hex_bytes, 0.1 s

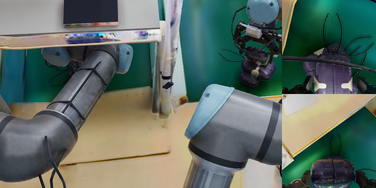R 349 1140 692, 6 95 -30, -85 20 48, 88. L -170 1203 708, 0 100 0, -49 0 87, 88. Camera 1257, 0 90 45, 100 0 0

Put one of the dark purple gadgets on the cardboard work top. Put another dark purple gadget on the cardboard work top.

8028017F88008008006F08008008008008008006F0
